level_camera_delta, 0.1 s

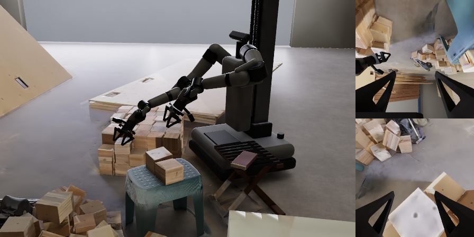R -334 823 1875, -53 70 -48, -63 5 78, 90. L -55 640 1699, -59 80 -12, 21 1 -98, 89. Camera 1050, 0 34 94, 100 0 0

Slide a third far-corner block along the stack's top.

R511508509502500498500 L500500500500500500501
